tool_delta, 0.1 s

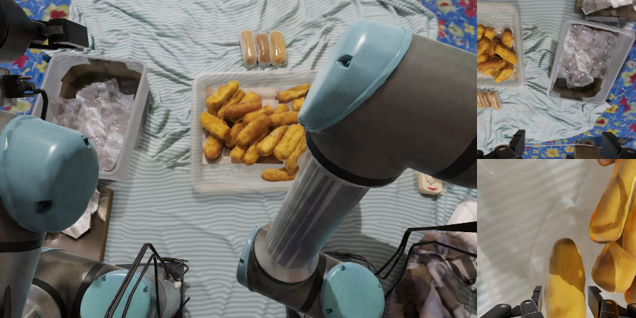R 275 891 436, 2 100 0, -95 2 30, 56. L -272 418 330, -3 86 50, -100 0 -6, 88. Camera 908, 2 94 34, 100 -2 0

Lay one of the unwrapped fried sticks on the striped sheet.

R500500500500500500492
